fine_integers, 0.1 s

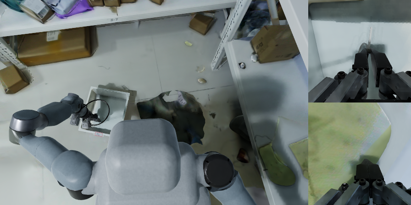R 21 -794 398, 53 -29 -80, 69 -41 60, 0. L 369 303 48, -8 -31 -95, 24 91 -32, 7. Camera -40 -23 1554, 32 -1 -95, -7 -100 -1
2129,-79374,39778,22168,12734,4490,0,36939,30306,4841,-3942,-30388,5050,673

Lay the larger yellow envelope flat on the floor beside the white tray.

1179,-80846,39127,22137,12404,4301,0,36722,30301,4795,-3935,-30365,5085,0
